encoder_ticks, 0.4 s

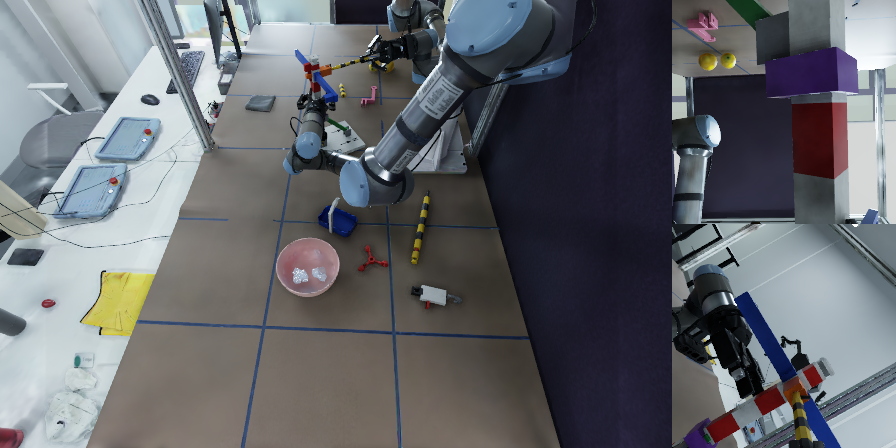R joints -8 -73 112 19 24 -77, 309 -123 348, 86 50 0, 25 -42 87, 12. L joints -39 -139 -52 -223 -117 -209, 475 -5 286, -5 -100 0, 100 -5 -1, 57. Camera 360 1117 1016, 3 -58 -82, -100 -4 -2
1952,1222,3319,2266,2324,1175,12,1605,472,1453,-488,712,-331,57

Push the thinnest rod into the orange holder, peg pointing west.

1950,1225,3318,2273,2321,884,0,1605,472,1453,-488,712,-331,57
